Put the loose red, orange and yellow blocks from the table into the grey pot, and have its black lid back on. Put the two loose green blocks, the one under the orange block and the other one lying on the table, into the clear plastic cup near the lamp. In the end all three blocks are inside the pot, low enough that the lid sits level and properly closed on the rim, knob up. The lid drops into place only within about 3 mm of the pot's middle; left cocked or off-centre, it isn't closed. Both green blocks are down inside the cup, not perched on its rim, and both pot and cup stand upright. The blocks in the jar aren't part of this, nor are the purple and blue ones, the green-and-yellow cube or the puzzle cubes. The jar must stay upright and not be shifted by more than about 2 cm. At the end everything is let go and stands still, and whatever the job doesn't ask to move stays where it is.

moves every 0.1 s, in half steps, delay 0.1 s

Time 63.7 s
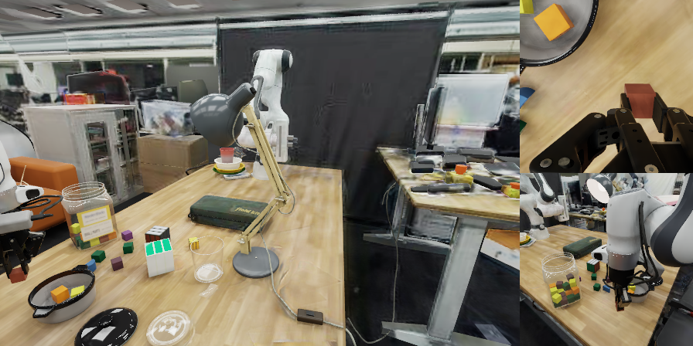C518 R353609380500600500413501451025e369449323

R499506502
R499506502
R499506502
R501490503498506499490
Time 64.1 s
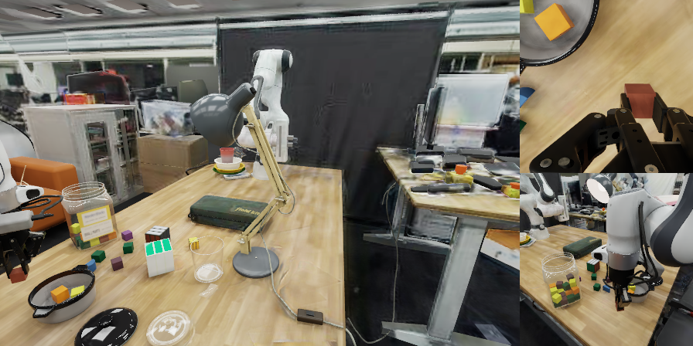C518 R353609380500600500413500451025e369449323

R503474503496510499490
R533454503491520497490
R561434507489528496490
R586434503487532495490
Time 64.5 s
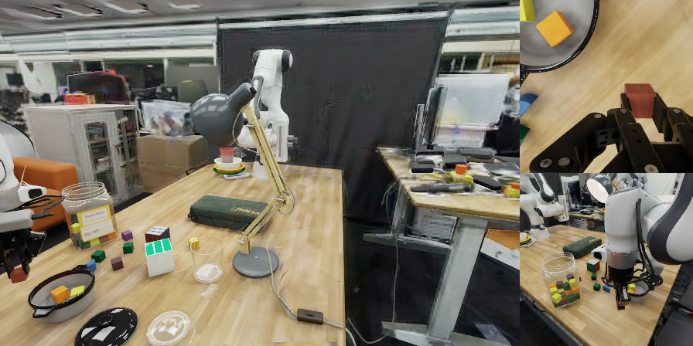C518 R355608379501600497411499455025e370448322

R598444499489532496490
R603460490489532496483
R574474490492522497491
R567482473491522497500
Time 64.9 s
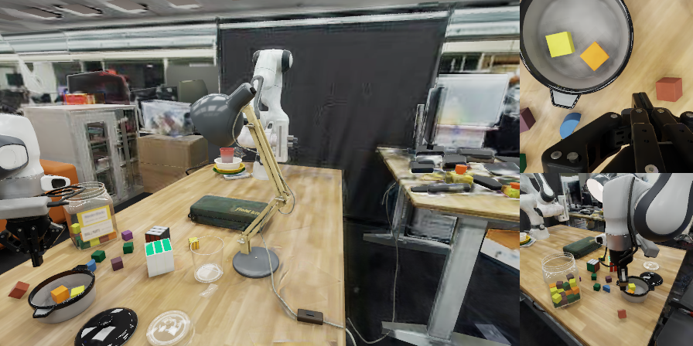C518 R368602379501600491405498470001e375444318

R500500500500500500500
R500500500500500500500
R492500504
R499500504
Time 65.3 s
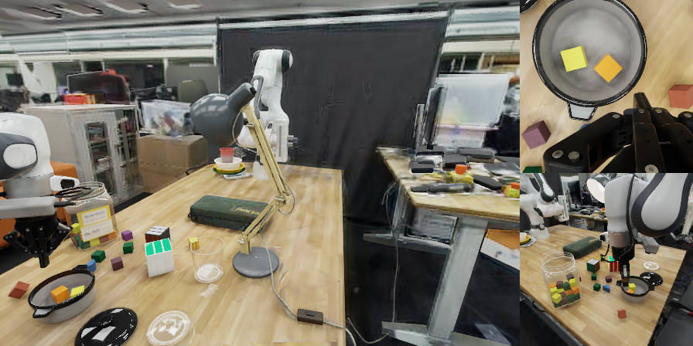C518 R372602378501599488404498473000e376444317

R501500504
R501500504
R492502504505516498540
R484504503510532495540
R474508501513544492540
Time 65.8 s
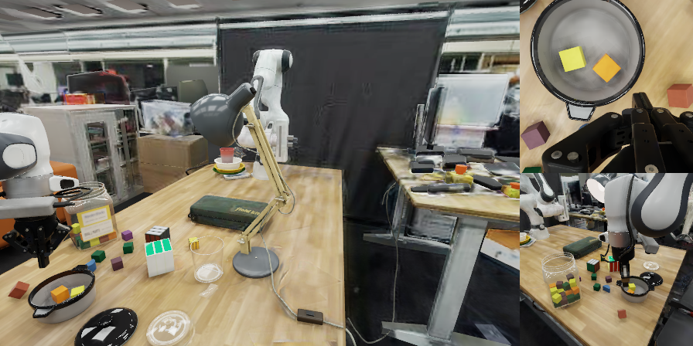C518 R371602378501599489403498477012e375444317

R471510498516552491536
R470512496518556491526
R472512496518558491516
R473514497518558491506
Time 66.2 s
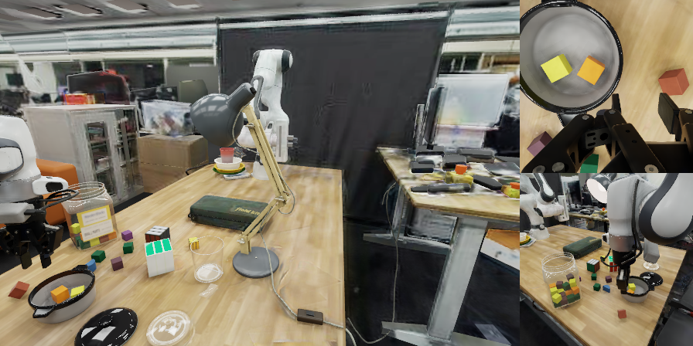C518 R366603378502600495400502502048e371444317

R473512497518558491500
R473514499518558491500
R473514499518558491500
R473514499518556491500
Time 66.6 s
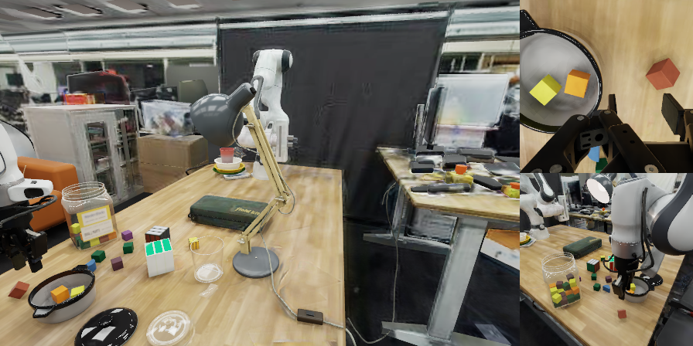C518 R362604377505600500403505526048e366445316

R475514500518556491500
R475516500520558492500
R477516500520558490500
R477518500520558490500
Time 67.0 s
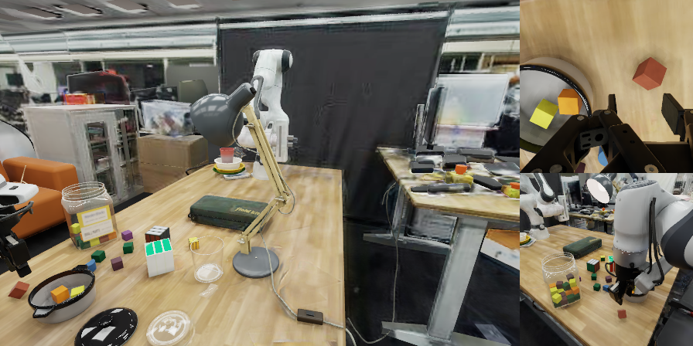C518 R358606377510599505414506551048e357446315

R478520501519556490500
R486516504515542493500
R490516509515538495500
R495514515515536495500
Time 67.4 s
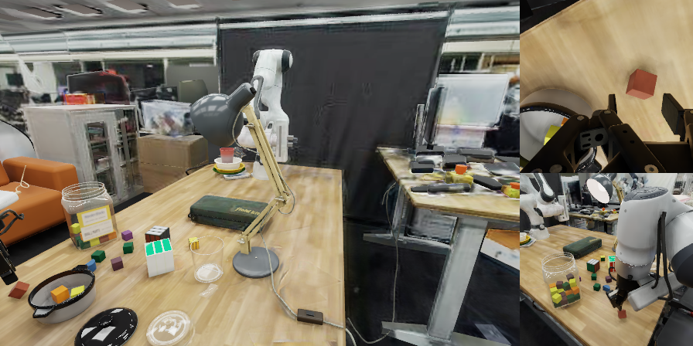C518 R353609374516598508430505571048e346449312

R496514518515536495500
R496516518515536493500
R497520516515536493500
R498522516515536493500
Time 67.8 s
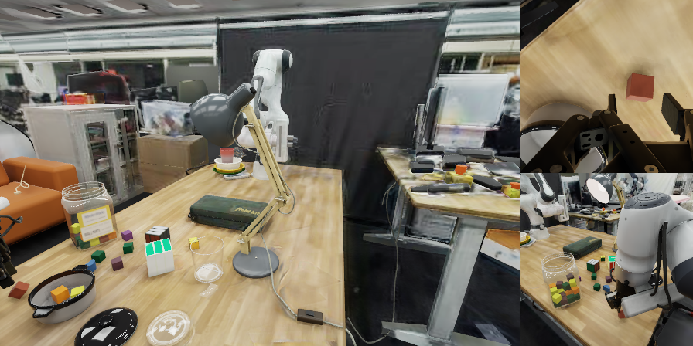C518 R353610375519598509442504581048e341452312

R500518517513528494500
R502512518510518495500
R504506518508512496500
R505500517507508498500
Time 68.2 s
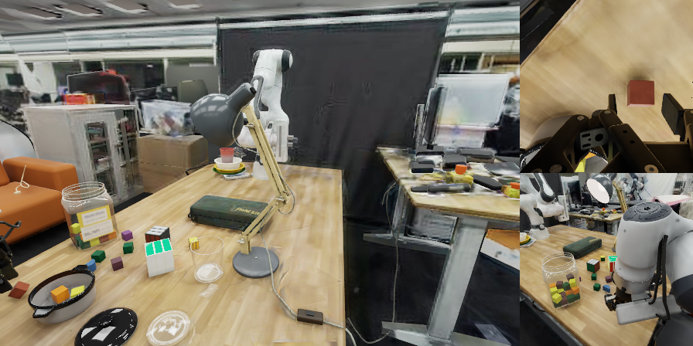C518 R352613375522597510452502587048e336455311

R503498516507506498500
R500498511505504498500
R500500506
hold
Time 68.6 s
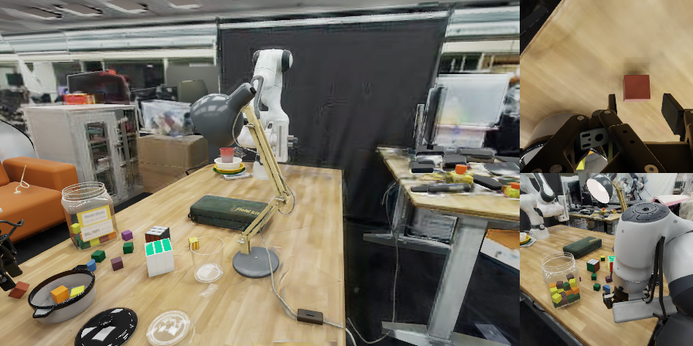C518 R353613376523597511454500589048e335456311

hold
hold
hold
hold
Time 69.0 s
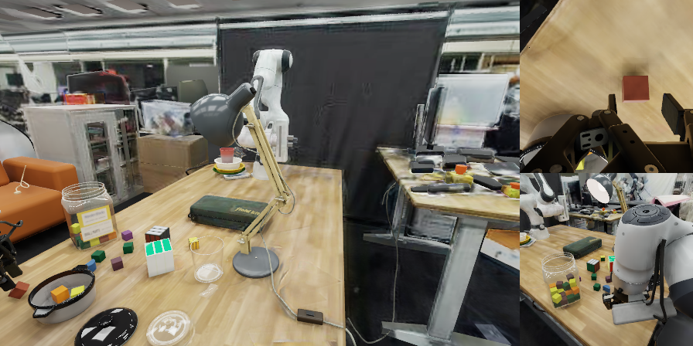C518 R353613377524596512455500589048e334456311

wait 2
R497504497
R493512495
R497522497
R499532497
R502540501
R504544501
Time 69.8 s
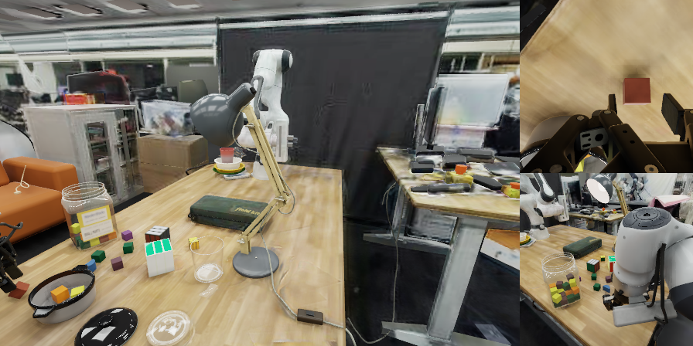C518 R353615376525596513454500589048e333458312

R503534503
R499524502
R496514501
R492508499
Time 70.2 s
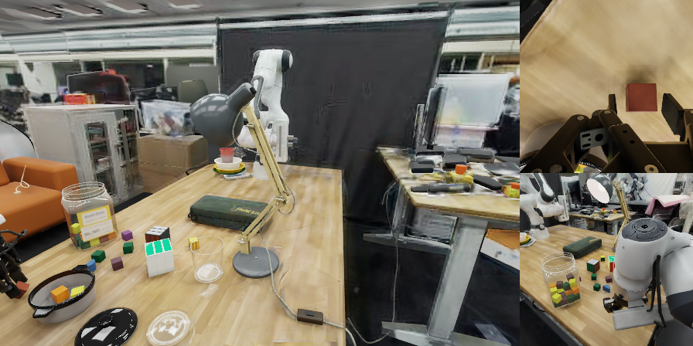C518 R354619377525596513454501589048e332461315

R494504498
hold
R501500498501500503460
R501500498499500502460
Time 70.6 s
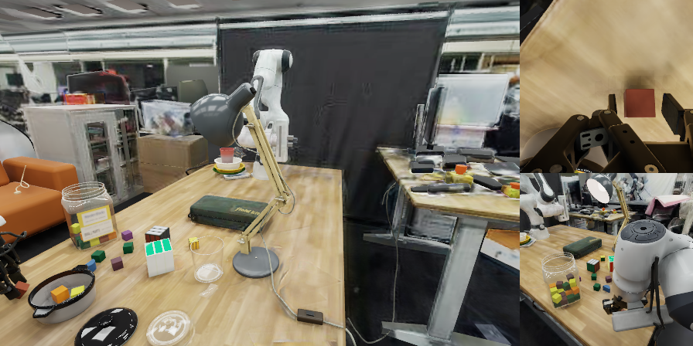C518 R353620377524596512454500589046e333461316

R501500498500498500460
R501498498500498500465
R501498498500498500474
R501498498500498500474
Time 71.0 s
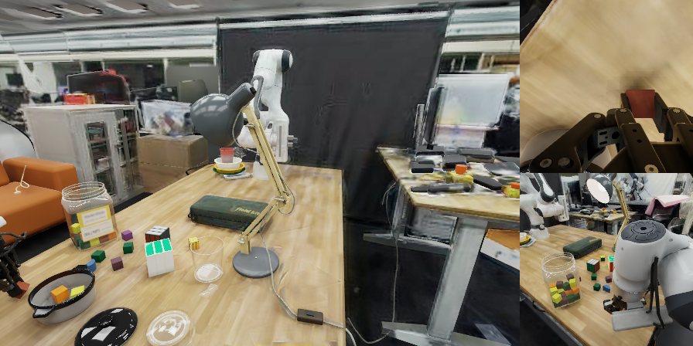C518 R353620377524596512455500589025e333461316

R501498498500498500474
hold
hold
R501498496
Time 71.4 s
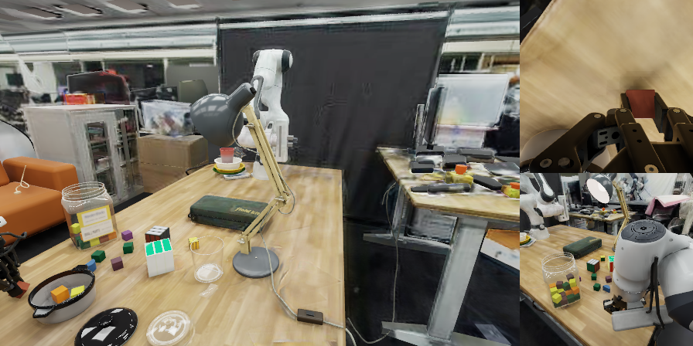C518 R353620377523596513454500589025e333461316

hold
R502484494
R501470492
R499444496
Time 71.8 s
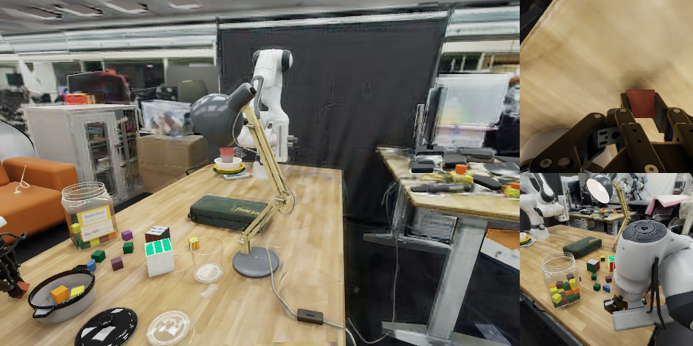C518 R353620377524596513454500589025e333461316

R498420499
R497430497
R495448490493502502490
R497470484493502502490
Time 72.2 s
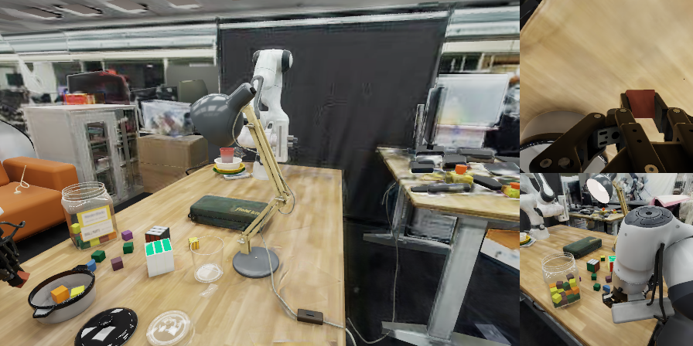C518 R353612379524596516454497589025e333457311

R503482486494502500490
R504488489494500500490
R503488491494500498490
R500488494
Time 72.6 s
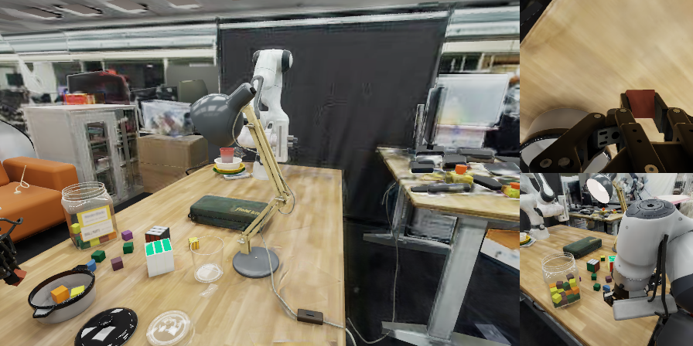C518 R353611377523596514454498589025e335455309

R497490497
R496494499
hold
hold
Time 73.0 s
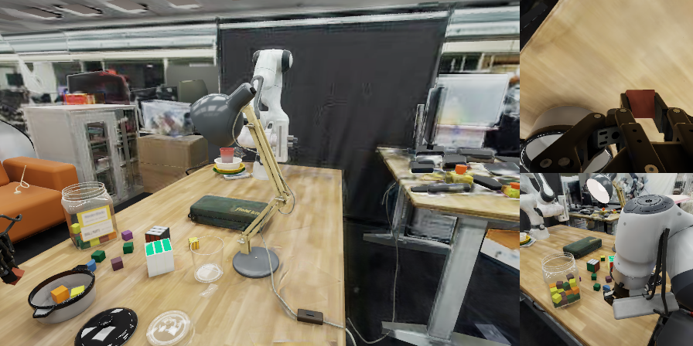C518 R353609377523596513454500589025e335454308

hold
hold
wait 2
R507490498494490504490
R514478496487478508490
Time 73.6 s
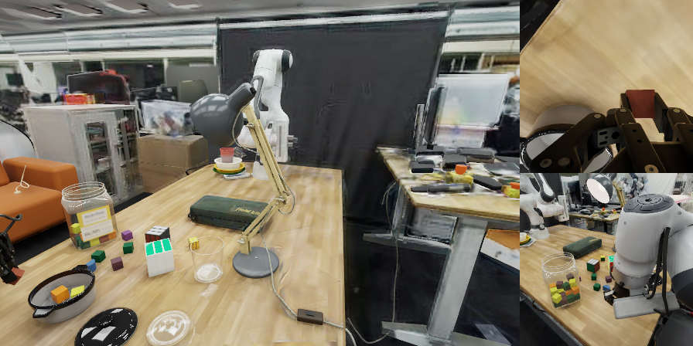C518 R353609377524596512453500588025e336453308

R527468490481466512490
R537462485475458517490
R541462479474454520490
R545464475473452522490
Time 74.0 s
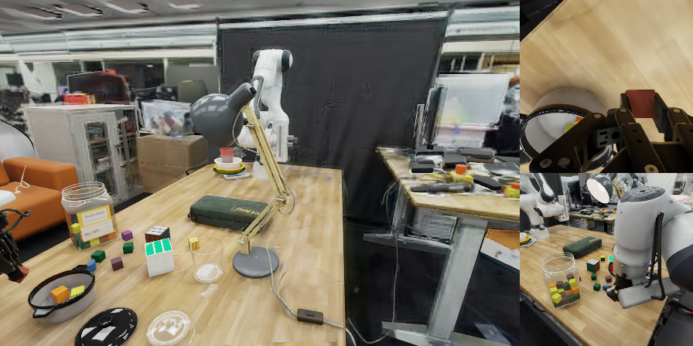C518 R358607376520598507441506580025e344449310

R543468473473450522490
R543472473473450522490
R543478475474448520490
R543480475474448520490
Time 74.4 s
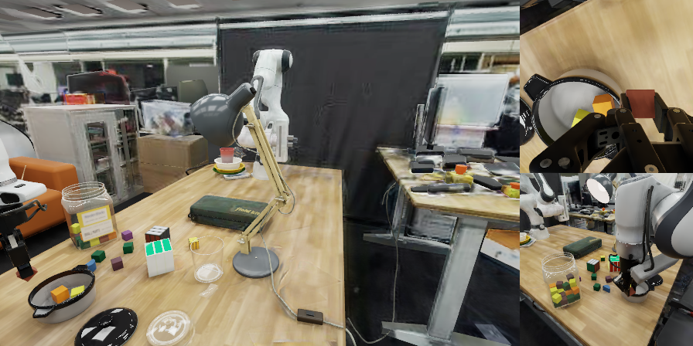C518 R366603372510599496423510563025e360444312

R545484475474448519490
R543486479474450519490
R542488483474450519490
R543490486476450519490
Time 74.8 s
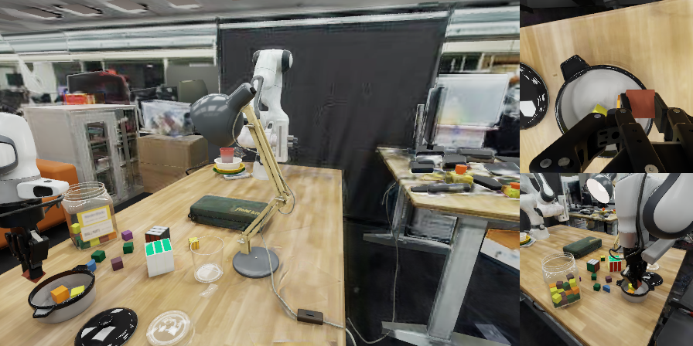C518 R376600367504598482408511538025e369441311

R527494495482464515490
R525498496485468514490
R522500497485468512490
R523502495485468512490
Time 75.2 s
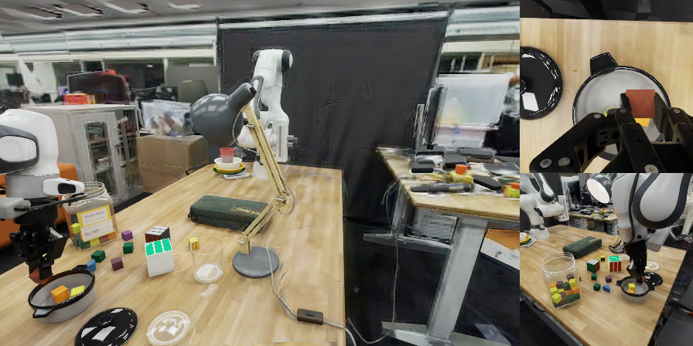C518 R381599365502597475403508523025e372441312

R517504500488476509490
R514512503488478509490
R509518503489480507490
R509524505489480507490
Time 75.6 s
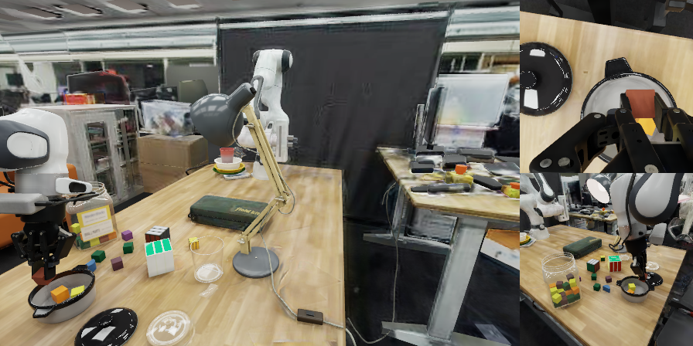C518 R385598363501595469401504511025e374441312

R511528506489480507490
R513532507489480507490
R512530508490482505490
R507528511492486504490
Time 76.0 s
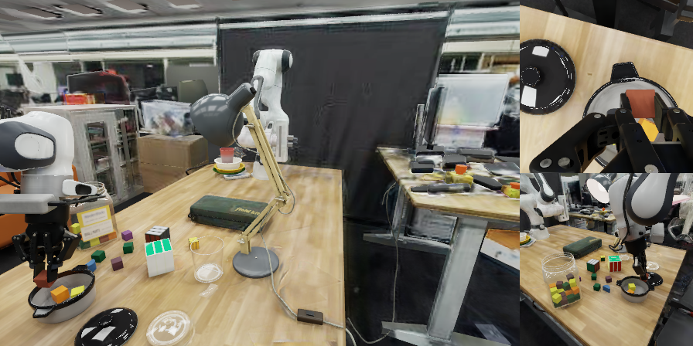C518 R386599362501594465400502503025e374442314

R502524511495490502490
R498520512497494503490
R496518511497496503490
R497518509
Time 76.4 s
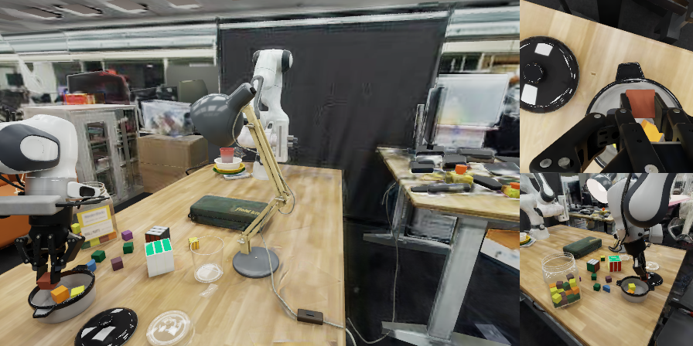C518 R387600362501593464400501500025e374444316

R496518511
R497516509
R497514508
R497508503
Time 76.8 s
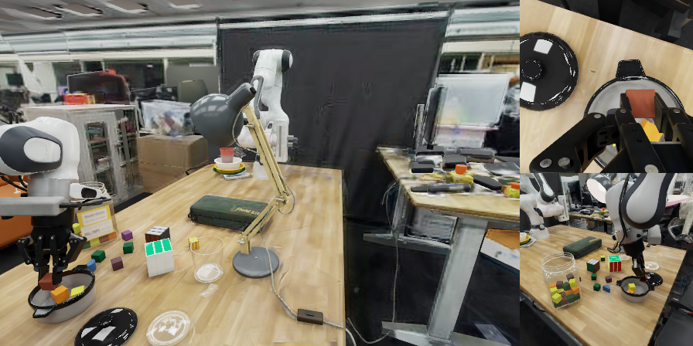C518 R387601363502593463400501498025e374444317

R496502501
R496498501
R494496500
R496496499
